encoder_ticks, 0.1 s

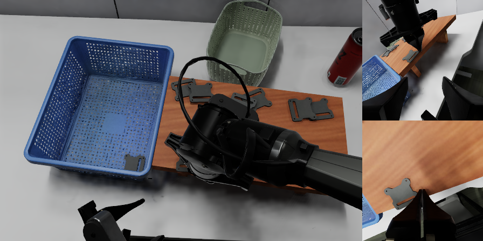R joints 58 103 -75 -14 63 94, 214 -27 132, 20 -6 -98, -47 -88 -4, 0. L joints -99 71 -7 -79 -53 58, 111 70 149, 65 -63 -43, -76 -54 -36, 57. Camera -2 11 691, 48 2 -88, 5 -100 0
2712,3224,1199,1892,2768,3113,0,920,2853,1968,1152,1449,2712,57

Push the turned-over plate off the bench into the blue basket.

2716,3255,1143,1889,2767,3037,0,865,2857,1956,1093,1420,2330,58
